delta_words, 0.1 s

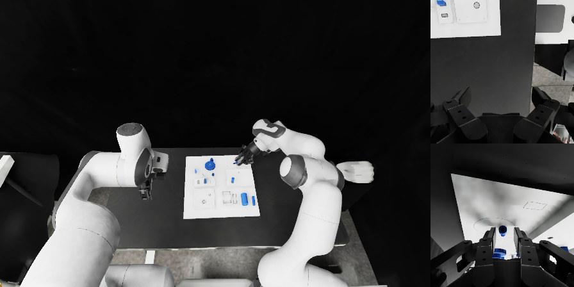R 160 1064 777, -67 72 -20, 28 -1 -96, 26. L -234 786 438, -1 100 -2, 1 -2 -100, 85. Camera 1093, 2 76 65, 100 -2 0

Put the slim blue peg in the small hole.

R left 1 down 1 away 3 tipaway 0 close 1
